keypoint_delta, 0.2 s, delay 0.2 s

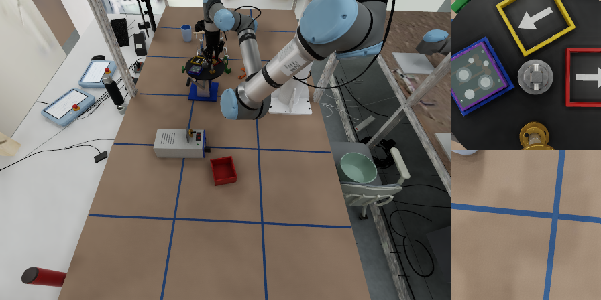R -74 851 1883, 4 100 -2, -7 3 100, 87. L -54 766 1092, 0 100 -1, 75 0 66, 40. Camera 1048, 1 83 55, 100 -1 0

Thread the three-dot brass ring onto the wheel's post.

R500500500500500504500500495 L499506501470499475528499527
